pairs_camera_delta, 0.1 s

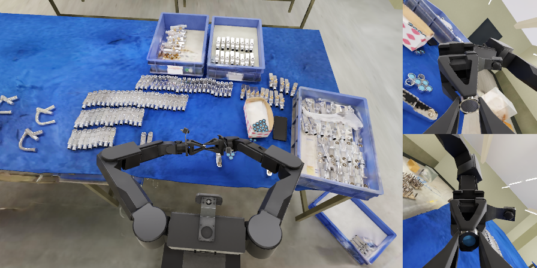R 23 66 1167, -96 8 -27, -1 -97 -24, 23. L 8 69 1165, 100 -2 2, 3 24 -97, 22. Camera 1220, 1 -52 -86

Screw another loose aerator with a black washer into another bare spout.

R: position x=+0 y=+0 z=+0 grip=-5 | L: position x=+0 y=+0 z=+0 grip=-8
